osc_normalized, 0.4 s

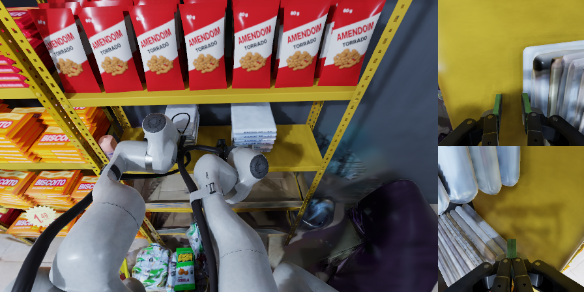R 533 -53 40, 71 35 -61, -67 5 -74, 0. L 563 103 27, 43 -4 -90, 90 -9 43, 30. Camera -62 -47 752, 66 -3 -75, -8 -100 -3

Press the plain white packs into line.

[0.023, -0.004, 0.000, 0.000, 0.000, 0.000, 1.00, -0.056, 0.003, 0.052, -0.010, -0.016, 0.000, 0.34]
